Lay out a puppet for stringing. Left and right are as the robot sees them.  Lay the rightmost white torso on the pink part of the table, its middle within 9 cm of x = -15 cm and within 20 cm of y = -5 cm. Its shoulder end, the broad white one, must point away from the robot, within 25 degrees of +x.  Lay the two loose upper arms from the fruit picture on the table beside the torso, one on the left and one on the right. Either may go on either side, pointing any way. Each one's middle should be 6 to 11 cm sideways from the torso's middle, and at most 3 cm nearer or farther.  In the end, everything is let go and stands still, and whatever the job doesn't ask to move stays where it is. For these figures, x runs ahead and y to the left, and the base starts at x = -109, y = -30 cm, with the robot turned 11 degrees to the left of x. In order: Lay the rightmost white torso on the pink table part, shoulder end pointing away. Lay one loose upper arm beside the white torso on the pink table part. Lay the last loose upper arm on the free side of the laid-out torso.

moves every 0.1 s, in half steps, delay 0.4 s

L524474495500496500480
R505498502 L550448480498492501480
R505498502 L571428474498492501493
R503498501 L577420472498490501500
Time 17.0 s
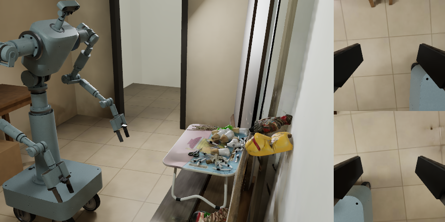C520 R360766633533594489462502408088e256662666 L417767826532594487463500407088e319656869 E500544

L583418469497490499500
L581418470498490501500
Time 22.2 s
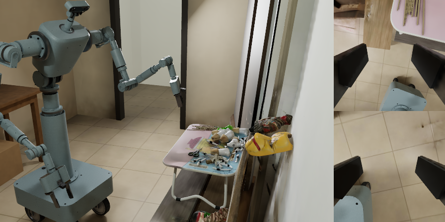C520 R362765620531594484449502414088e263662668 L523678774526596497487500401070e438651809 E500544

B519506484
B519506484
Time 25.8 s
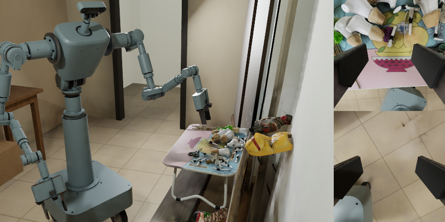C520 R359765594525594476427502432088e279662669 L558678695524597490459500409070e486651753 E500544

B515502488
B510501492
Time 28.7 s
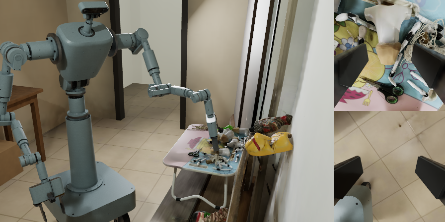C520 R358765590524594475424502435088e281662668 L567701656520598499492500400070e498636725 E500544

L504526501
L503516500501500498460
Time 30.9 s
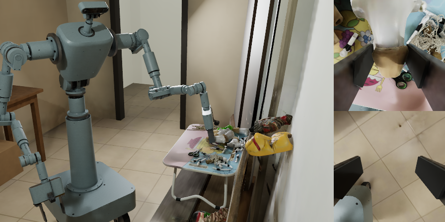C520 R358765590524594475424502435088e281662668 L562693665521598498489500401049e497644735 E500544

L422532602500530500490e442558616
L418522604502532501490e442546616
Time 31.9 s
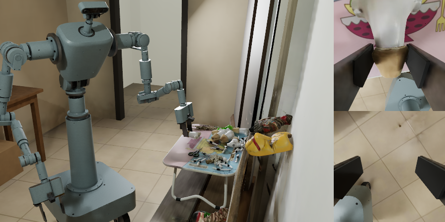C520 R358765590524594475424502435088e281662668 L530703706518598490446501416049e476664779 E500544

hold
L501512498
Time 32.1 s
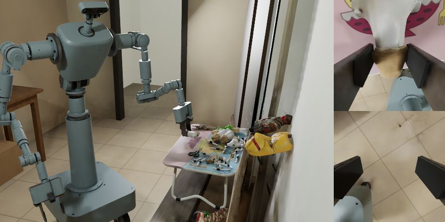C520 R358765590524594475424502435088e281662668 L530703706518598490446501416049e475664781 E500544

L501524496
L500530497
L500518500499500502490
L499512502
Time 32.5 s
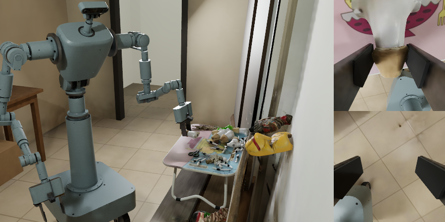C520 R358765590524594475424502435088e281662668 L530703705518598489446500416049e475664781 E500544

L499512502
L499506502500500500520
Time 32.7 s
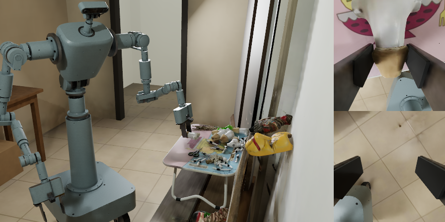C520 R358765590524594475424502435088e281662668 L530705705518598489446501416049e474665781 E500544

L500502500500500500520e492502493
L500500500500500500516e494502492
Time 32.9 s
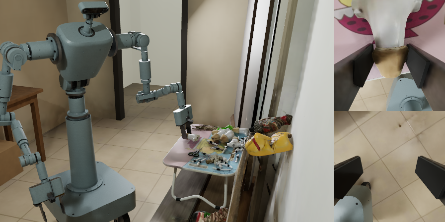C520 R358765590524594475424502435088e281662668 L530707705517598489446500416049e474665782 E500544

hold
hold
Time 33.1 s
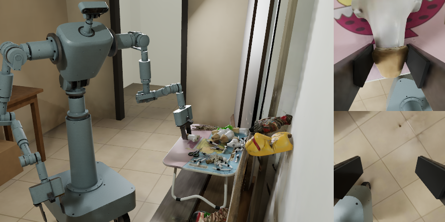C520 R358765590524594475424502435088e281662668 L530708705517598488446500416051e473665782 E500544

hold
L503470497
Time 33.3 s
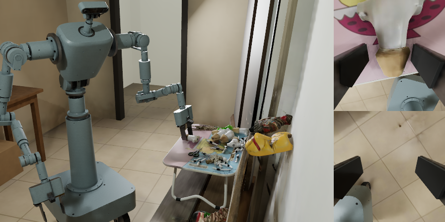C520 R358765590524594475424502435088e281662668 L531708706518598489446500416068e473665782 E500544

L504438495
L513432488
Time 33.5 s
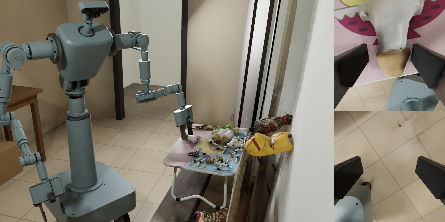C520 R358765590524594475424502435088e281662668 L531708706518598489446500416068e473665782 E500544

L517442483
L523456480500500500463
L524468478500500500463
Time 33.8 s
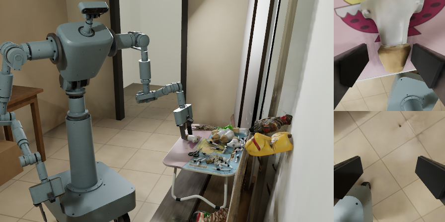C520 R358765590524594475424502435088e281662668 L530705707517598490446501416068e474665781 E500544

L515484486500500500478e504496474
L504496495498500499495e493500486
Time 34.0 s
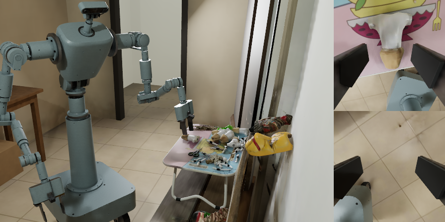C520 R358765590524594475424502435088e281662668 L532697705518598490446501416068e478664776 E500544

hold
hold
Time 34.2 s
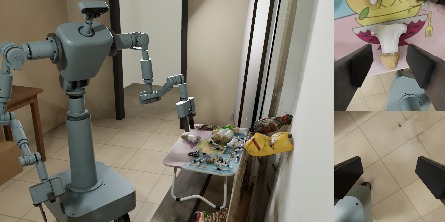C520 R358765590524594475424502435088e281662668 L535693702518598489446500416036e481663773 E500544

hold
hold
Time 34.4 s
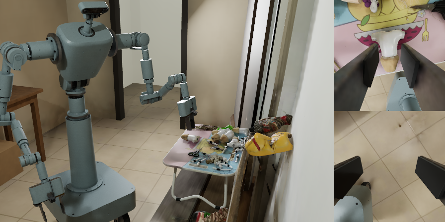C520 R358765590524594475424502435088e281662668 L535692701518598489446500416034e481662771 E500544

L505502494e505498494
L520508480502498501500e517492480
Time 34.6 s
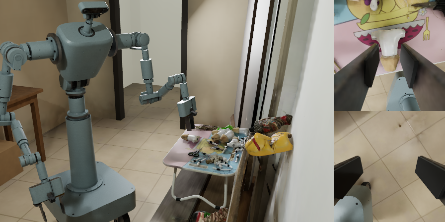C520 R358765590524594475424502436088e281662668 L535692702518598489446501416033e480663771 E500544

L538514462503496503500e533484462
L556516445503494503500e544476446
L566518436505492504500e552468437
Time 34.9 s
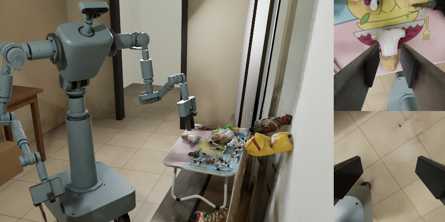C520 R358765590524594475424502436088e281662668 L535693702518598489446500416032e481662770 E500544

L572516433505490504500e558460431
L575512432503490505500e558454431
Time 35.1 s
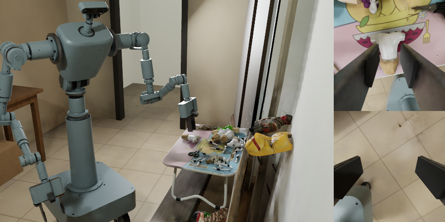C520 R358765590524594475424502435088e281662668 L539694698517598491447501415032e484661767 E500544

L571508437502490507500e556450432
L563502446502488507500e550450440
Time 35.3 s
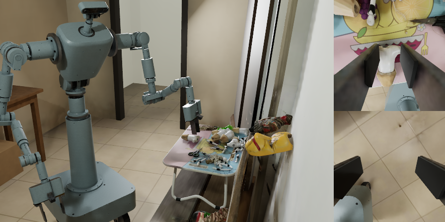C520 R358765590524594475424502435088e281662668 L546697692516599493449502414032e489658761 E500544

L552500458502490504500e541454450
L539498468500494503500e532464464
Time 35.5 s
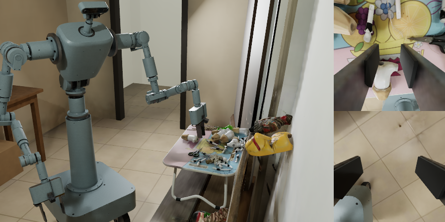C520 R358765590524594475424502435088e281662668 L554699685514599495452502412032e495653754 E500544

L523498480500496503500e520476477
L509498492e509490489
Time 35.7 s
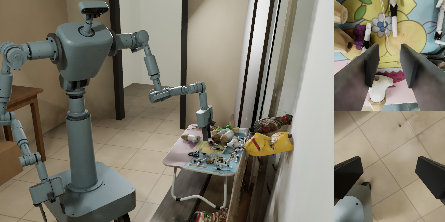C520 R358765590524594475424502435088e281662668 L560699679511599496456501410032e500649748 E500544

hold
hold
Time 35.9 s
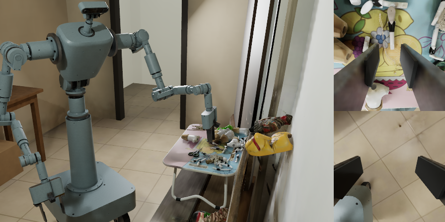C520 R358765590524594475424502435088e281662668 L565700675510599496458501409032e503645744 E500544

hold
hold
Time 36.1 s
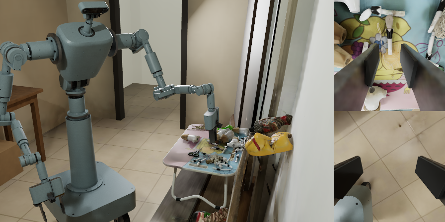C520 R358765590524594475424502435088e281662668 L566699675510599497459501409032e504643743 E500544

L500510500500498500492
L500522500500496500492
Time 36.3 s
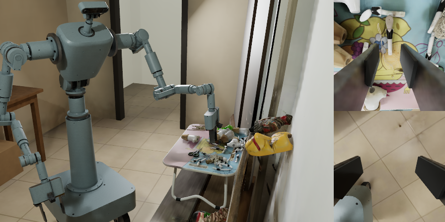C520 R358765590524594475424502435088e281662668 L566699675510599497459501409032e504643742 E500544

L499528502
L500530500
L500530500
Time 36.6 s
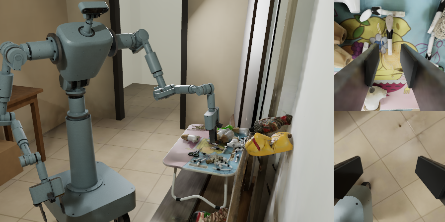C520 R358765590524594475424502435088e281662668 L566700674510599496460501408028e504643742 E500544

L502528501
L503530500
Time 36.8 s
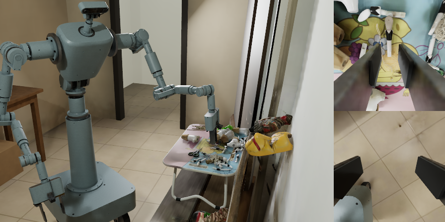C520 R358765590524594475424502435088e281662668 L566702674510599496461501408026e504644742 E500544

L503528500
L500516500500500500475
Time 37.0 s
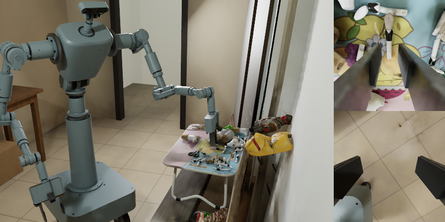C520 R358765590524594475424502435088e281662668 L566705674510599496461500408025e504644743 E500544

L500504500500500500475
L500500500500500500491
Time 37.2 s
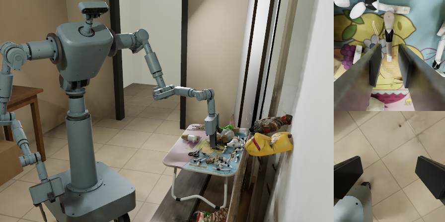C520 R358765590524594475424502435088e281662668 L567709674510599496461500408025e503644743 E500544

L500500500500500500492
L499500502500500500492
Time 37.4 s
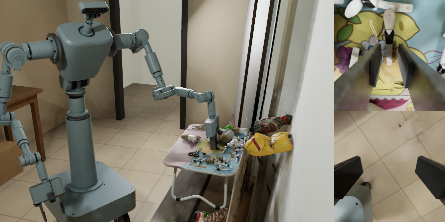C520 R358765590524594475424502435088e281662668 L567710674510599496461500408009e503644743 E500544

L499500502500500500492
L492468501
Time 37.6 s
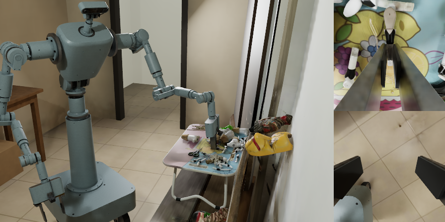C520 R358765590524594475424502435088e281662668 L567710674510599496461500408009e503644743 E500544

L483434501
L456424504
L432426508
L454462505
L487492499
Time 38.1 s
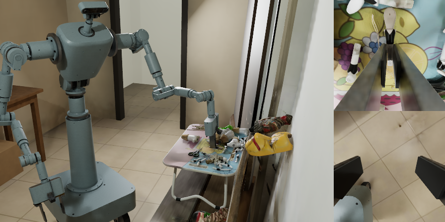C520 R358765590524594475424502435088e281662668 L565705675510599497461501408009e502645743 E500544

hold
hold
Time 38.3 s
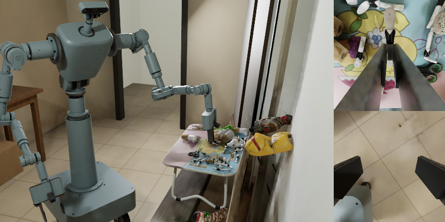C520 R358765590524594475424502435088e281662668 L558696675510599497461501408009e500646743 E500544

hold
L483508507501500498492e489510506
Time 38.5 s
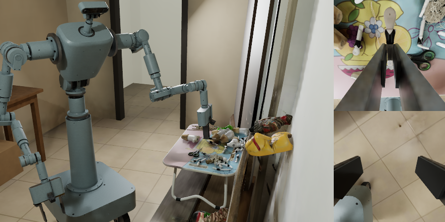C520 R358765590524594475424502435088e281662668 L556695675510599496461500408009e499647743 E500544

L445522518503504497492e462532525
L395538536504510498492e431554549
L357544548503512500492e408566566
L346538555499510502492e400562575
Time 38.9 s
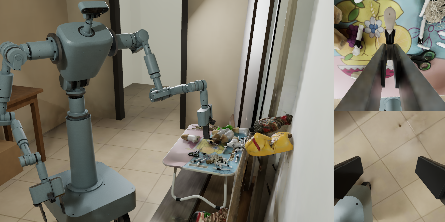C520 R358765590524594475424502435088e281662668 L556695675510599496461501408009e498648744 E500544

L365526552496508505492e410548567
L409516538499504504492e439528545
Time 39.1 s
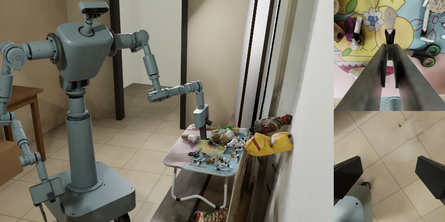C520 R358765590524594475424502435088e281662668 L545698679512599497458503409009e491653749 E500544

L463506515e474510517
L492502503
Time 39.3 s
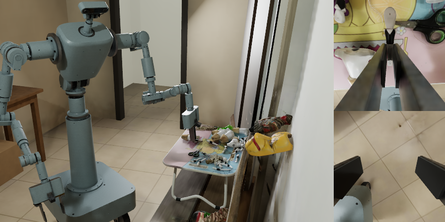C520 R358765590524594475424502436088e281662668 L530702684512599497455502411009e482659756 E500544

hold
hold
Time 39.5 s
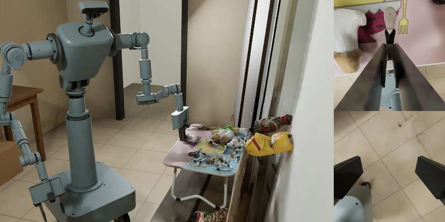C520 R358765590524594475424502435088e281662668 L521704688510599496453501412009e476662760 E500544

hold
L501512498
